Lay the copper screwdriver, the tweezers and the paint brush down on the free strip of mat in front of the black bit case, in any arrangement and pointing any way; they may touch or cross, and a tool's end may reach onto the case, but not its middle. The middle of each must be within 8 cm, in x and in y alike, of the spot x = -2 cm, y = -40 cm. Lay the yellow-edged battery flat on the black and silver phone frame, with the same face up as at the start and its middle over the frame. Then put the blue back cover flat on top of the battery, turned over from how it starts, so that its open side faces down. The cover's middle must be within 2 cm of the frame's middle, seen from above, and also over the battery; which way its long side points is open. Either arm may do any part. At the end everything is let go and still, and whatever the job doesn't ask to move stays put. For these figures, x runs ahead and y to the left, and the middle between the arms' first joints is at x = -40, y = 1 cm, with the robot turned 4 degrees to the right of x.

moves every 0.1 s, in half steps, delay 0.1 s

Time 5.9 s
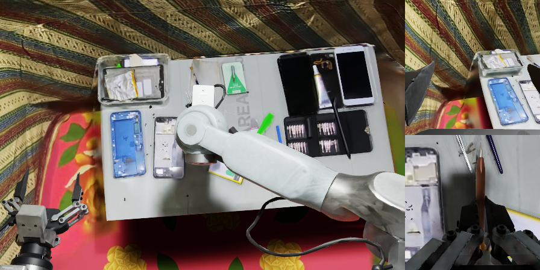C572 R498795341500596527600501498009e573701277 L427740310504529596600502495092e418716147

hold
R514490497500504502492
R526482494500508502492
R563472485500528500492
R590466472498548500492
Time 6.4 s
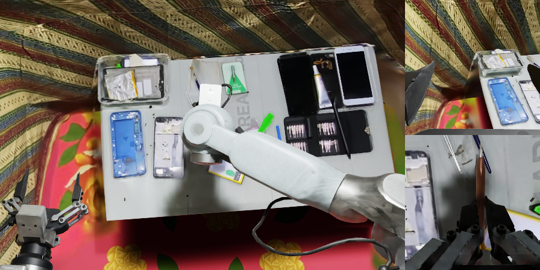C572 R501793340500596527600501495009e575700276 L427740310504529596600502495092e418716147

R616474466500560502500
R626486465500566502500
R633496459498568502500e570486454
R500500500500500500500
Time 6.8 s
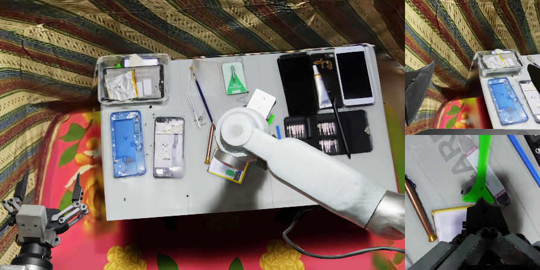C572 R527788333512597523586501448000e589700268 L427740310504529596600502495092e418716147

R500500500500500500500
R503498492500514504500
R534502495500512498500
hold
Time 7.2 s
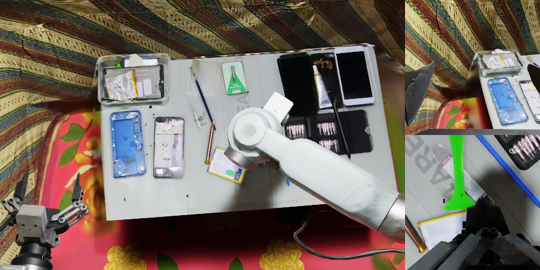C572 R531788333514597522582501443000e592698266 L427740310504529596600502495092e418716147

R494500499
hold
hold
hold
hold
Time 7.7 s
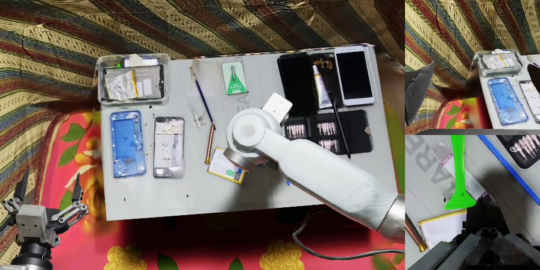C572 R530788332514597522582502443000e592698266 L427740310504529596600502495092e418716147

hold
R488500503500494500520
R476500506500488500520
R449500512500474500517
R427498518500464500506e465484539
R413504521500460500500e456484546
